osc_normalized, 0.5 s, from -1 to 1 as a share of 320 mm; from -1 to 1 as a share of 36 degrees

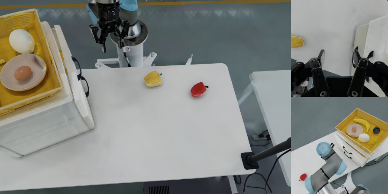R 416 165 373, 32 12 -94, 78 -59 19, 59. Camera 841 492 973, -43 -19 -88, -42 91 1

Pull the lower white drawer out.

[0.107, -0.244, -0.639, -0.603, -0.234, -0.247, -0.32]
